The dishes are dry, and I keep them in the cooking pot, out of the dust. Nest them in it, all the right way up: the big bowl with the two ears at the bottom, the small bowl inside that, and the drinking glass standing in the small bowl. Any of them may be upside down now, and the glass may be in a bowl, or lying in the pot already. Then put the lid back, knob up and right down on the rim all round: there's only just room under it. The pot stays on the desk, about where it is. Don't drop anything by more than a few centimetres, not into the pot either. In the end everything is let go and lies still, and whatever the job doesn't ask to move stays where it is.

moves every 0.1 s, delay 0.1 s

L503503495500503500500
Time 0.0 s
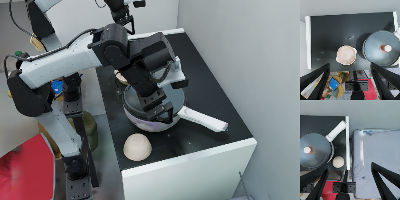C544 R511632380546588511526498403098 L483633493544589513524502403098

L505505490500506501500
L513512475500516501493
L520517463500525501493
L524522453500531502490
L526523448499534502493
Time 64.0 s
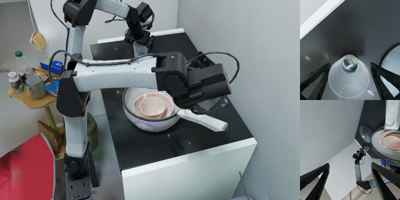C544 R534620407525535590442580485098 L492692546518591538590500457097

L496508494498501502500
L498504496
L500501498
L500501498
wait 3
L500501499500500500495
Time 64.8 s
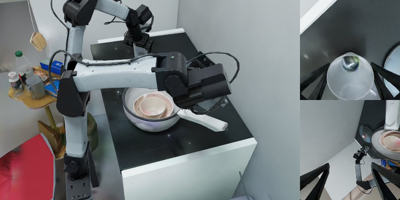C544 R534620407525535590442580485098 L491694545517591537590501457097

L500501499500500500495
L500500499500500500490
L501499500500500500490
L501499500500500500490
L501499500500500500490
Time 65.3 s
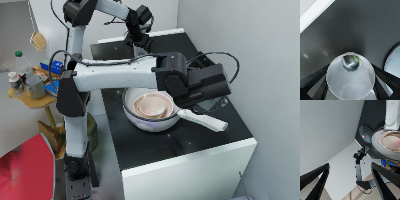C544 R534620407525535590442580485098 L490694545516592537590501457083

L501499500500500500490
L501499500500500500490
L501499500500500500490
L501499500500500500490
L501499501500500500495
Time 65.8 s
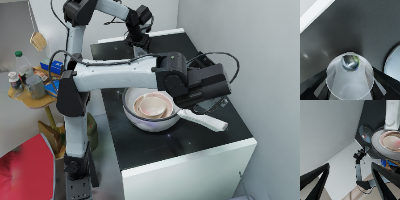C544 R534620407525535590442580485098 L490694545516592537590501457071

L501499501500500500495
L501492501500500500495
L501486501500500500505
L504470495501503498500
L507455491503507497500
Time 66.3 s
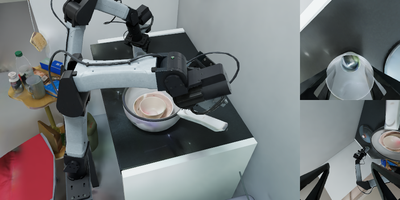C544 R534620407525535590442580485098 L489694543513593534590503456071

L513440476505515494500
L522426463508523489500
L527422450510531486500
L524428441509535487500
L518442433507538491500
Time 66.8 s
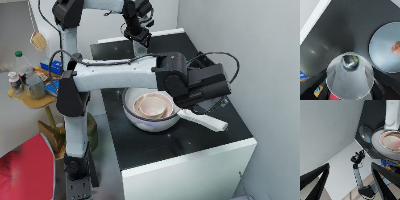C544 R534620407525535590442580485098 L492676530523591533578503437071

L515452429505539493500
L515459429505540493500
L515461428505541493500
L513466431504540494500
L513470433503539494500
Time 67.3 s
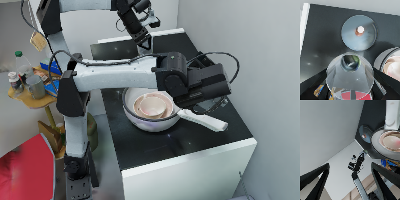C544 R534620407525535590442580485098 L497661502541589520538503408071

L515471435502539494500
L516469433502540493500
L517470431501541493500
L516476431500542495500
L516484431499541497500
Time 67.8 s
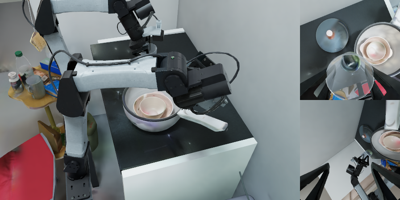C544 R534620407525535590442580485098 L501656475543590498488504401071

L516492430498541499500
L515495431497540500500
L514494433497538500500
L512492447496530498500
L509491460496523497500
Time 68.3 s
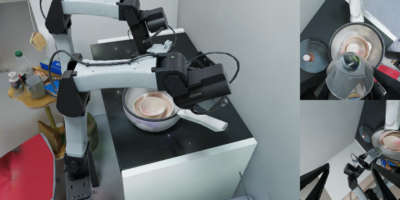C544 R534620407525535590442580485098 L505658450530593478441500419071

L506488477496514496500
L505487485496509495500
L504486490496505495500
L503487491496504495500
L504487491496503495500
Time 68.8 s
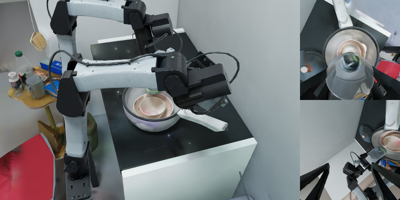C544 R534620407525535590442580485098 L506659444525593474431499428071

L503487491496503496500
L503488492496502496500
L502491495497501497500
L501495497
L501495499
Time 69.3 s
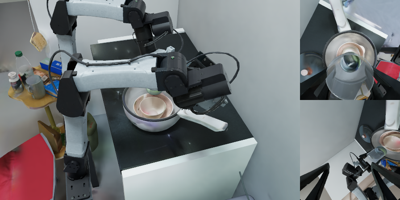C544 R534620407525535590442580485098 L507657442527592471429498430071

L501496500
L500496500
L500497500
L500497500
L500497501
L500497501
L500498501
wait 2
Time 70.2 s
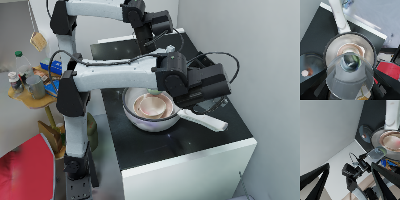C544 R534620407525535590442580485098 L507656442528591470429499430071

hold
hold
L499511500
L499521499
L494543498501500501500
L490563498502500503500
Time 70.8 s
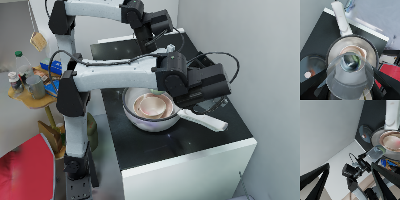C544 R534620407525535590442580485098 L510659441534589469428503430071

L488569499502500506500
L487567501502499507500
L489557503502498506500
L488552503502498507500
L488545503502498507500
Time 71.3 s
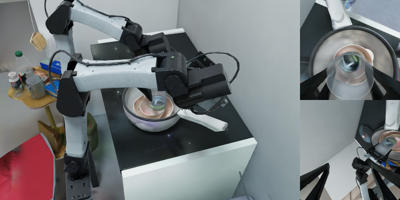C544 R534620407525535590442580485098 L509677440535588468428504431071

L489541503502498508500
L489538504503498508500
L487538504503498510500
L486536504503498511500
L488531504503498509500
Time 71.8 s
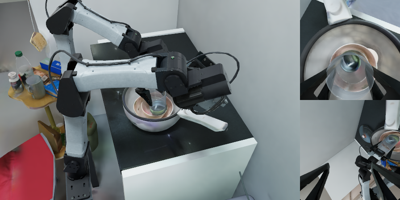C544 R534620407525535590442580485098 L509683440536588469428505431071

L490525503502499508500
L489524503502499508500
L489524503502499508500
L489524503502499508500
L491520503502499506500
